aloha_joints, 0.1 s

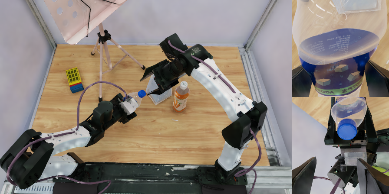R joints 36 102 109 -71 -18 92, 285 7 276, 17 50 -85, -75 -50 -44, 52. L joints -38 71 19 32 0 27, 289 101 108, 74 -58 -35, -67 -61 -42, 66. Camera -164 5 960, 50 1 -86, 1 -100 -1
[-0.664, 1.234, 0.336, 0.552, 0.005, 0.478, 0.77, 0.636, 1.779, 1.909, -1.232, -0.315, 1.612, 0.60]

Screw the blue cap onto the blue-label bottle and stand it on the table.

[-0.592, 1.377, 0.422, 0.775, 0.030, 0.372, 0.29, 0.645, 1.749, 1.906, -1.299, -0.349, 1.568, 0.60]
